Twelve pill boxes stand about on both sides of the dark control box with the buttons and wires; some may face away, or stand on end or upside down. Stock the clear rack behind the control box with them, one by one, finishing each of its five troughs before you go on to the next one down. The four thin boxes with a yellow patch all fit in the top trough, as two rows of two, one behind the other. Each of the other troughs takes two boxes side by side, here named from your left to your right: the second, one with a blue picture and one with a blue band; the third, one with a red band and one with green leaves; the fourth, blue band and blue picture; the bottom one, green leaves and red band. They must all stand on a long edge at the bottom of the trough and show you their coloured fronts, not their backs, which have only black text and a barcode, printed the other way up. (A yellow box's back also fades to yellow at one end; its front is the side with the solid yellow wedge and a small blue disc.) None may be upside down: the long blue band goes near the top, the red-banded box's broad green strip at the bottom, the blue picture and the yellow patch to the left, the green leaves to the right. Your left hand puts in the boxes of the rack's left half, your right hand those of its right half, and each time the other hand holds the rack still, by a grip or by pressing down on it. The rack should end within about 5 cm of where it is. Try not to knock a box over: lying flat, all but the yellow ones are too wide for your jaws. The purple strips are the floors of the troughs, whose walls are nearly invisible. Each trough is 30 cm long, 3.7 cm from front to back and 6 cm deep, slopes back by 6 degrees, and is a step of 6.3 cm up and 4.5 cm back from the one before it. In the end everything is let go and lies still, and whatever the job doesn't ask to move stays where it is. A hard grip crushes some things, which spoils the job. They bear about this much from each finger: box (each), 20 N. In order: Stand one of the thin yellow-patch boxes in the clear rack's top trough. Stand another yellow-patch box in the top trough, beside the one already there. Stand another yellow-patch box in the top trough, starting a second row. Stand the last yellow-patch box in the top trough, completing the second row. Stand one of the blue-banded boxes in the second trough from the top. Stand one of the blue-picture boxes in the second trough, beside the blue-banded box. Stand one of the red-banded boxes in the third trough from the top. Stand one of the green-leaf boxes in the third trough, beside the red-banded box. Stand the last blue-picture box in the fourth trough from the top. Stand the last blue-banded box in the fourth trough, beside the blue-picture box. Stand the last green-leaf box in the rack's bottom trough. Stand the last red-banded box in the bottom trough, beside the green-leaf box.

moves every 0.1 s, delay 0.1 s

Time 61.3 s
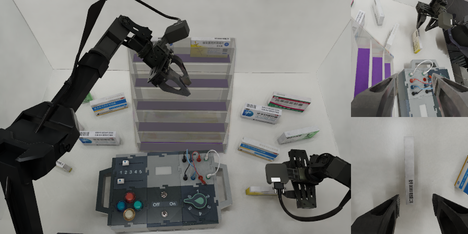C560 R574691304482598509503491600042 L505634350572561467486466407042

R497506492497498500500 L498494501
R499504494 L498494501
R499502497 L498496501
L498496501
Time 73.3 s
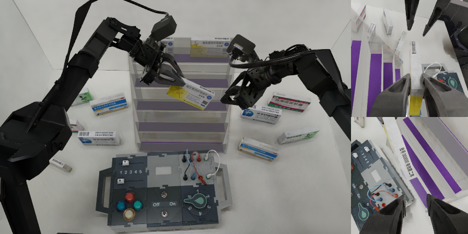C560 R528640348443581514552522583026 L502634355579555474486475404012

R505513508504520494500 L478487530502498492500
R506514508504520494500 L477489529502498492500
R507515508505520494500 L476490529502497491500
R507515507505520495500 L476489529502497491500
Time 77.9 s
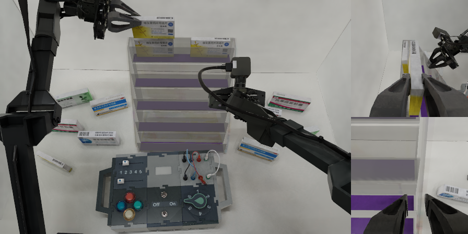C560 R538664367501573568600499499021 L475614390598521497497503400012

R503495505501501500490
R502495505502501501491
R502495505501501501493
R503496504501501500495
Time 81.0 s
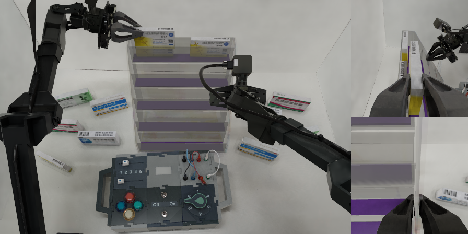C560 R539663369502572570600499498004 L475624391598520496497496400012

R500502499 L500511500
R500502499 L500510500
R500502499 L500510500
R500502499 L500511500498500500500
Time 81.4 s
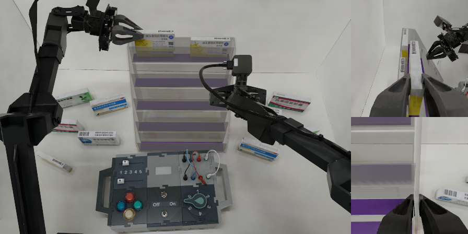C560 R539663369502572570600499498004 L475626391598520496497494400012

R500502499 L500511500
R500502499 L500509500
R500502499 L500507500
R500502499 L500506500
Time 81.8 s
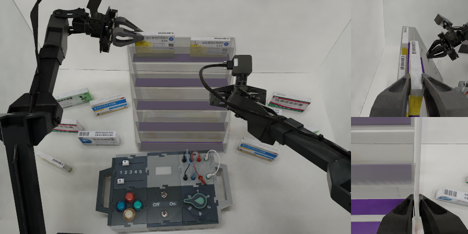C560 R539663369502572570600499498004 L475628391598520496497493400012

R500502499 L500506500
R500502499 L500506500
R500502499 L500506500
R500502499 L500504500
R500502499 L500503500
R500502499 L500503500
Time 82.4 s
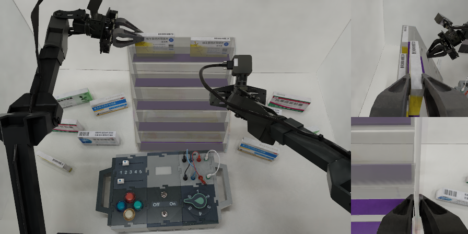C560 R539663369502572570600499498004 L475628391598520496497493400012

R500502499
R500502499
R500502499
R500502499
R500502499 L500500500500500500514
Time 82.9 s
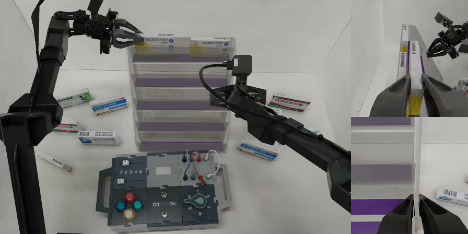C560 R539663369502572570600499498004 L475629391598520496497493400012

R500502499 L500499500500500500509
R500502499 L500500500500500500505
R500502499
R500502499
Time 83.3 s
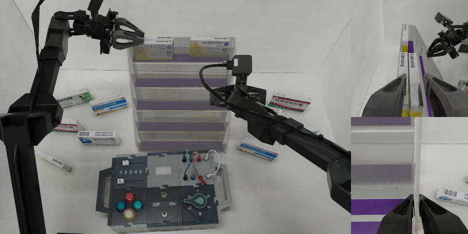C560 R539663369502572570600499498004 L475629391598520496497493400021

R500502499
R500502499 L493491499
R500502499 L486482497
R500502499 L479478496501500502522
R500502499 L474475495503499504522
R500502499 L470487490505500510513
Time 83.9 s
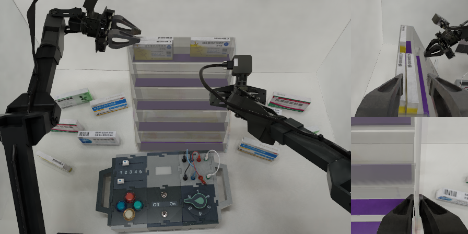C560 R539663369502572570600499498004 L473627390598520495496491400029

R500502499 L469496484507501514500
R500499499500500500514 L468503480508502515500
R500497499500500500514 L468509479507502515500
R501497498500500500511 L467513479505502514500
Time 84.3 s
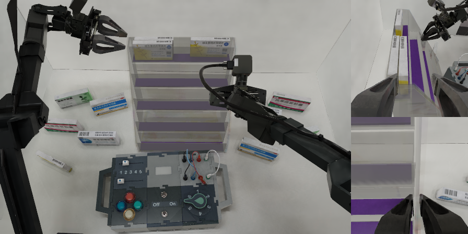C560 R539663369502572569600500497011 L462629385594535495495497400042

R501497498 L468514478504502514500
R501489492 L468515478504503513500
R501481486 L468515478504503513500
R500475480500498499526 L468516478504502513500
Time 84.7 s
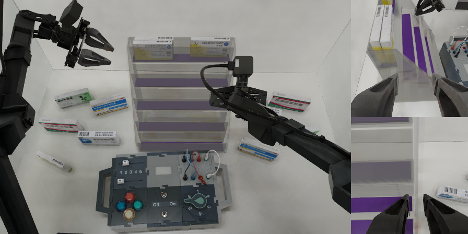C560 R539663367502572569600501496017 L451636379587549493491501400042

R497474477500496499526 L469516478504502513500
R491478481499490500515 L469517478504502513500
R486484485499484501500 L469518478503502512500
R481487488499481503500 L469518478503502512500
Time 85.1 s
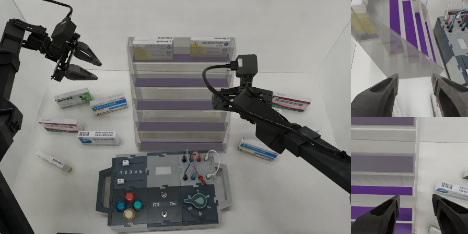C560 R538655361497573568600500505042 L441644372578562492486504401042

R478487490499481504500 L468519478503502512500
R476488491499482505500 L469519478504502512500
R474487492499483506500 L469520478503502513500
R472485493500482507500 L470520478503502513500
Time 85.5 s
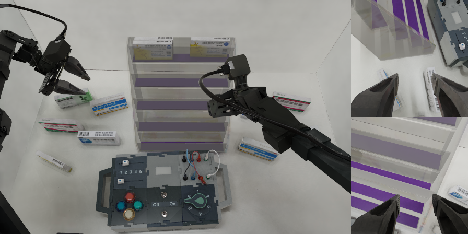C560 R531653357481574564596501528042 L432651366570571492482506402042

R471483494501481507500 L469521478503502513500
R471483494502481508500 L469521478503502512500
R471483493502481508500 L468521477503502512500
R471483494502481508500 L468521477503502512500
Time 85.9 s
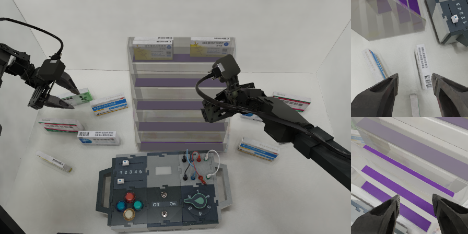C560 R520650353459573555584507554042 L422660358558581492476508403042

R472484494502481509500 L469521477503502512500
R473488494502481509500 L469522477502502512500
R473490494502481509500 L469523477502502513500
R474490494502481510500 L470523477502503513500
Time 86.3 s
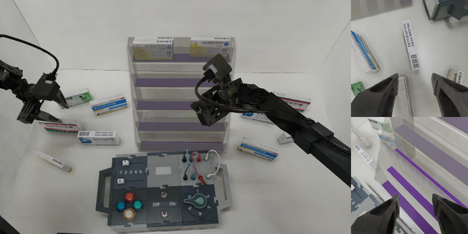C560 R510647349441567545568511573042 L412668351546589494472508404042

R474490494503480510500 L469523477503503513500
R475490495503480510500 L470524477503503512500
R475491494504480511500 L469524477502502513500
R476491494504480511500 L469524477502502513500
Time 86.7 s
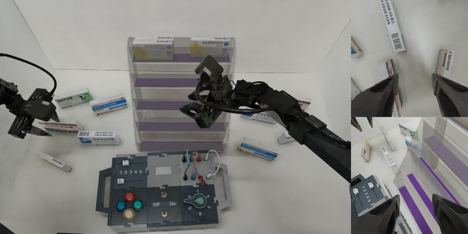C560 R502645347426559531547513587042 L402677344533594496466508406042

R478491494504481511500 L471523478503503513500
R485491497503488508500 L480516484501502509500
R487492498503489508500 L483515486501501508500
R487492499504489508500 L485516486501502508500
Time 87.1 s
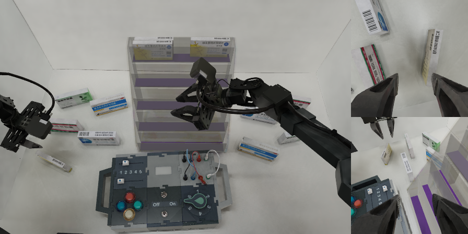C560 R496644344416551517528514595042 L394684338520598499462507408042

R487494498504489508500 L484516486501502508500
R490493499503492506500 L486512489501501506500
R492494500503493505500 L489511491501501506500
R493493500503493505500 L491510491501501505500
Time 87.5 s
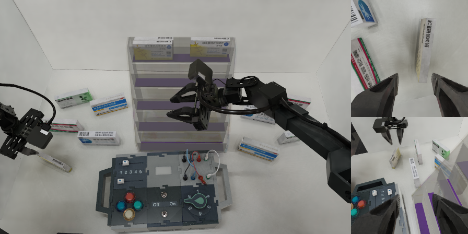C560 R492644343412546509517513598042 L390688336512599501459506409042

R493494500503494505500 L492509492501501505500
R494493501503495505500 L493508493500501505500
R494493502503495505500 L493508494500501504500
R494493501502495505500 L494509493500501504500
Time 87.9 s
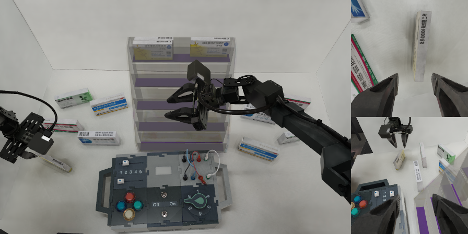C560 R491644343410543505511511599042 L388691334507600503457506410042

R495494501502495504500 L495509493500501504500
R497493501502497504500 L496507494
R498493501502498503500 L497504495
R498493502502499503500 L498503495
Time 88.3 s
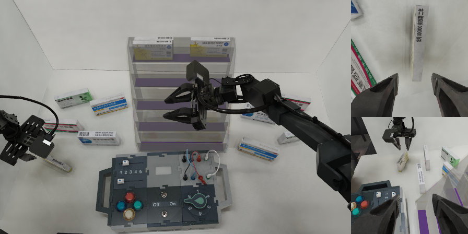C560 R490645342409541501507511599042 L387693334504600505455506411042

R499494502502499502500 L499502495
R499494502 L499502495
R499495502 L499503496
R499497501 L499502497
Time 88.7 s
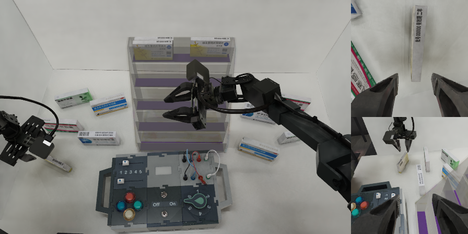C560 R489644342408540501506510599042 L387693334503600505455505411042

R499498501 L499501498
L499501498
hold
hold
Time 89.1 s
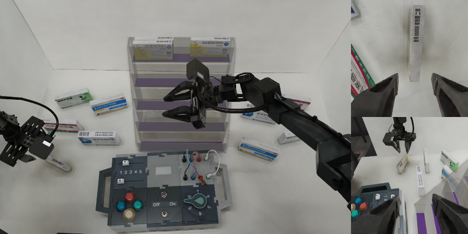C560 R489643343408539501505509599042 L386693333503600504455505411042

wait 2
L499507500500500500495
L497512501500499500495
L497519501500499500490
L497522502500499500493
L499522502500499500492
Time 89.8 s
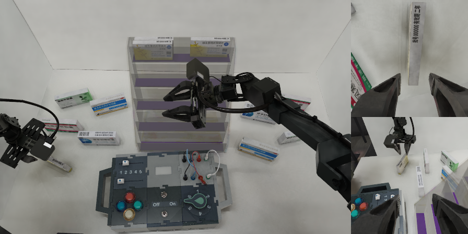C560 R489643343408539501505509599042 L386696333503600504456505410035

L500520502500500500495
L501515501
L501511501
L502507501
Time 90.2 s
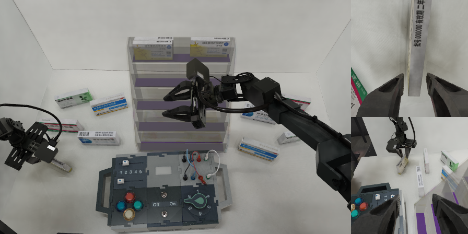C560 R489643343408539501505509599042 L385703334502600504457505410028

L502504500
L502503501500501499495
L502502501500501499495
L501502501500501500490
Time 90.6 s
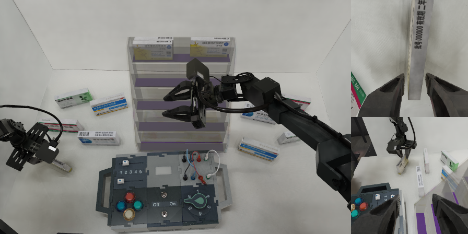C560 R489643343408539501505509599042 L385704334503600504457505410025

L501501501500500500490
L501501501500500500490
L501501501500501500492
L500500500500501500495
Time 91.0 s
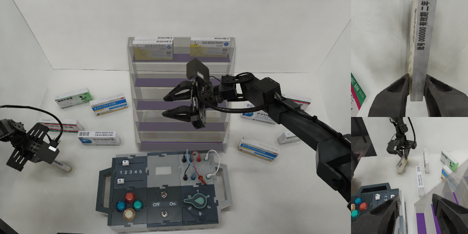C560 R489643343408539501505509599042 L385704334503600504457505410013

hold
hold
hold
L500489500
L500479500
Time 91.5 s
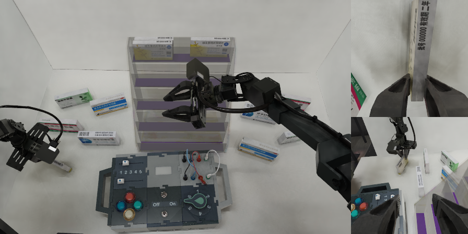C560 R489643343408539501505509599042 L385704333503600504457505410012

L508467503499497500500
L515460507499495500500
L514467509500496500500
L520472510500497500500
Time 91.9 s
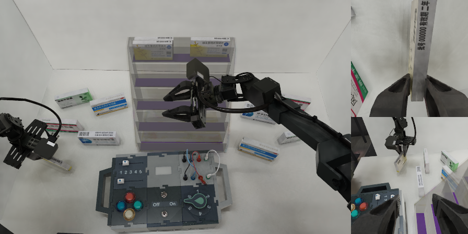C560 R489643343408539501505509599042 L388696332505600500460502408012

L526475510499496499500
L533473512499496499500
L536473513499497499500
L536473513499496499505
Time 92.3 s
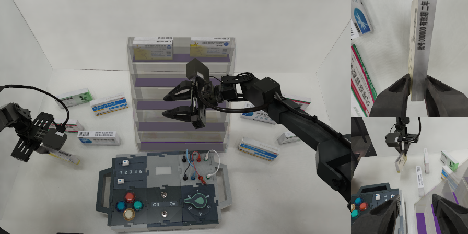C560 R489643343408539501505509599042 L397690334506600497465499406012

L536474512500496499500
L536473512500496499500
L536473512500496498500
L537474512500496498500
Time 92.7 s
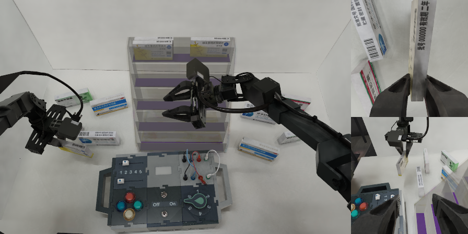C560 R489643343408539501505509599042 L408684336507600494470496405012

L538474512501495498500
L538474511501496499500
L539474511500496498500
L539474511500496498500
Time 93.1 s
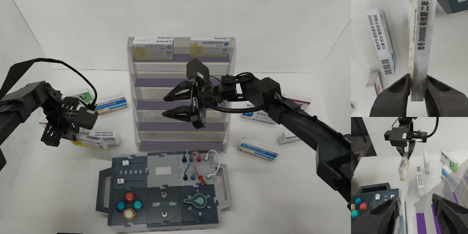C560 R489643343408539501505509599042 L420678338509599491476494403012

L538474511501496498500
L538473510501496498500
L539473510501496498500
L540473509501496498500
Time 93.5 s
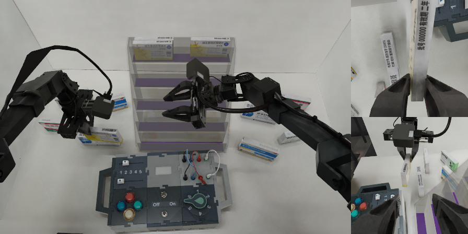C560 R489643343408539501505509599042 L432672340511599489481491402012

L540473509501496498500
L540473509501496498500
L539474509501496497500
L528482506501498498500
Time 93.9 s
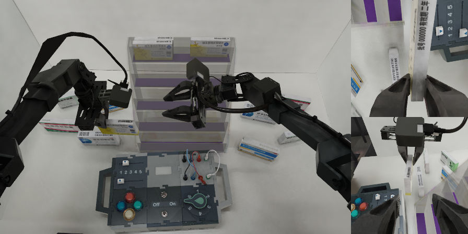C560 R489643343408539501505509599042 L447664342513598488487490401012

L524485506501498498500
L523486506501497498500
L524486506501498498500
L520487505
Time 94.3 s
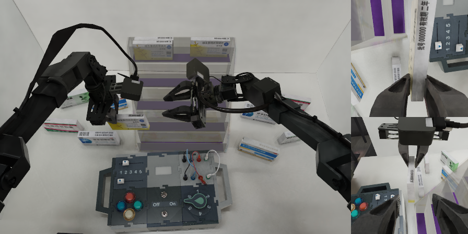C560 R489643343408539501505509599042 L454660343515598488491490401012

L517488504501499498500
L515490504
L514490504501498499500
L514491504
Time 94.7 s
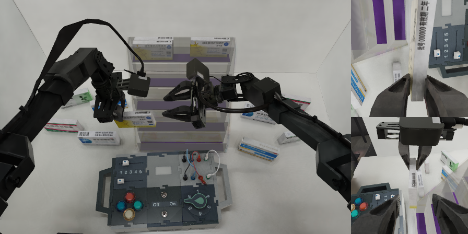C560 R489643343408539501505509599042 L458658343516598488492489401012

L513491503
L513491504501499498500
L512491504
L509492503
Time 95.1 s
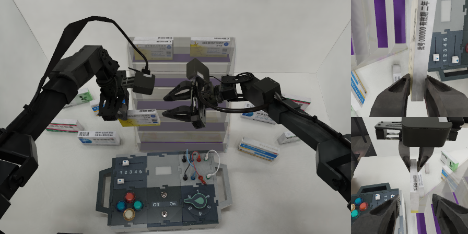C560 R489643343408539501505509599042 L461657343516598488493489401012

L507493503
L506494503
L506494503
L505494502
L505495502
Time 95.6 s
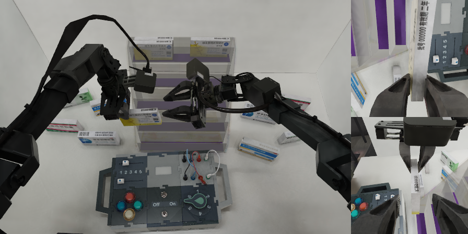C560 R489643343408539501505509599042 L462656344516598488494488401012

L504496501
L503496502
L501497501
L501498500
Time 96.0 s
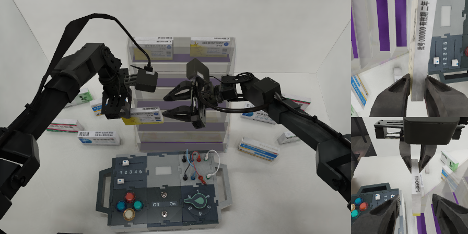C560 R489643343408539501505509599042 L463655344517598488493489401012

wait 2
R496503500501500500495
R490507500502501500495
R484509501503501500490
R478511498502500500493
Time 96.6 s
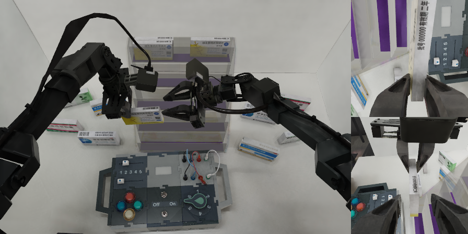C560 R488644344408539503507507600037 L463655344517598488493489401012

R477510496501499500492
R478508497500499500495
R483503499
R485502499
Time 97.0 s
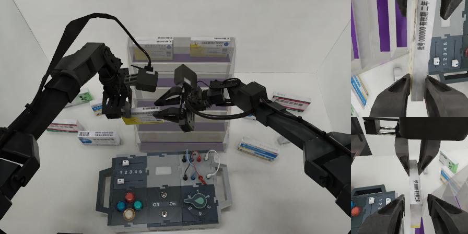C560 R482648344408540504507507600028 L463655344517598488493489401012

R490500499
R493498499
R495498499501499500495
R495498499501499500495
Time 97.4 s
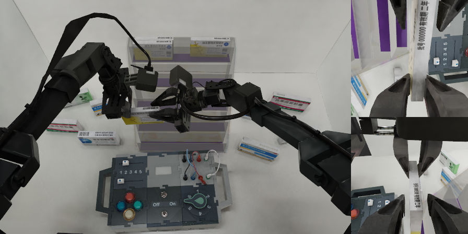C560 R480649344408540504507507600027 L463655344517598489493490401012

R495498498501499500490
R495498498501499501490
R497498498501499501490
R498499499500499500492
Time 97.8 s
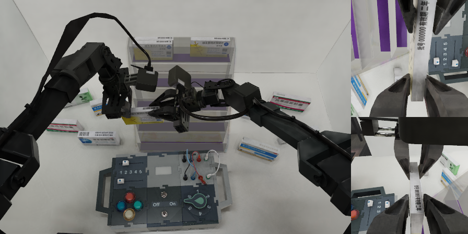C560 R479648343408540504507506600016 L463655344517598489493490401012

R499499500500500500493
hold
hold
hold
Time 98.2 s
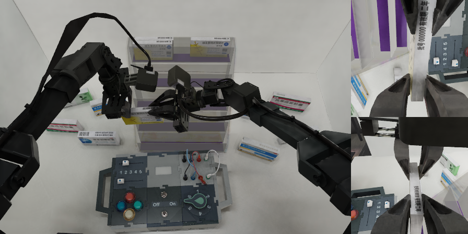C560 R479648344408540504506506600012 L463655344517598489493489401012

R500499500500500500505 L500500500500500500516
L500500500500500500516
R501505499 L498489501500500500511
R502510499 L495479502
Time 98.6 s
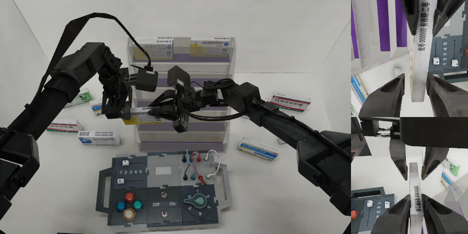C560 R479648343408540503506506600012 L463654344517598488493489401026

R506512501500499499500 L495477503502496500500
R510513501499497498500 L495480504503493500500
R518505507500495498500 L495488506505486499500
R525497514500494498500 L495494507507482498500
